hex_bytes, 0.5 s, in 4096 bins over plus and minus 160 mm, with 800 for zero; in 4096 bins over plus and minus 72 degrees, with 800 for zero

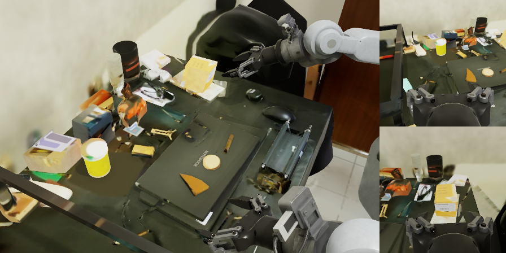R 122 657 931, -76 55 36, 44 0 90, 90. L 48 599 377, -58 57 58, 71 0 70, 90. Camera 771, 0 70 72, 100 0 0

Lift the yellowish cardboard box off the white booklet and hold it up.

8057ECA9E800801800000800800800800800800000
